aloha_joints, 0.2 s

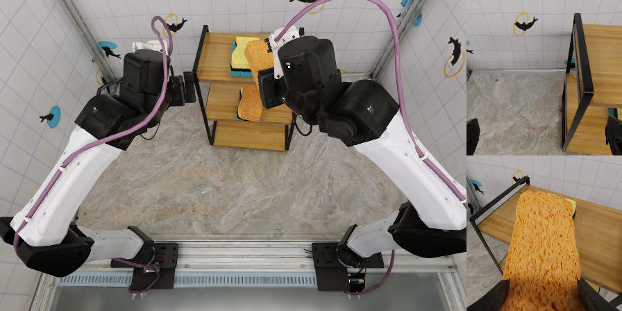R joints 51 85 112 -54 27 12, 304 -57 450, 86 32 -41, 35 -93 2, 42. L joints -36 76 96 -51 -32 -17, 339 176 406, 90 1 -44, 1 -100 -1, 95. Camera -121 2 845, 49 4 -87, 0 -100 -4
[-0.626, 1.330, 1.668, -0.882, -0.555, -0.291, 0.99, 0.892, 1.482, 1.956, -0.950, 0.470, 0.212, 0.44]

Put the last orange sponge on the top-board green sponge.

[-0.626, 1.330, 1.668, -0.882, -0.555, -0.291, 0.99, 0.893, 1.498, 1.979, -0.909, 0.509, 0.214, 0.00]
